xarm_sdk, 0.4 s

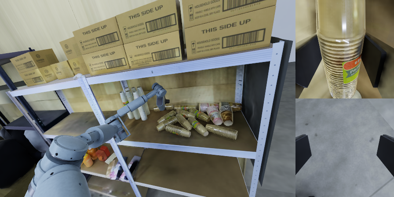R 562 -421 -287, 57 -2 -82, 0 -100 3, 88. L 735 783 68, 41 36 -84, -67 -51 -55, 46. Base. Head 55 32. Camera 145 33 613, 47 78 -41, 77 -59 -24
right.set_servo_cartesian([562.4, -420.9, -286.5, 178.1, -34.9, 1.0])
right.set_gripper_position(850)
left.set_servo_cartesian([734.8, 782.8, 68.4, -146.9, 2.0, -51.4])
left.set_gripper_position(443)
base.move(0.0, 0.0, 0.0)
head.move(54.5, 32.0)

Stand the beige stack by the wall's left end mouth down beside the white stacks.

right.set_servo_cartesian([562.4, -420.8, -286.6, 178.1, -35.0, 1.1])
right.set_gripper_position(838)
left.set_servo_cartesian([720.2, 799.3, 96.4, -136.0, -16.9, -33.5])
left.set_gripper_position(415)
head.move(54.4, 32.1)
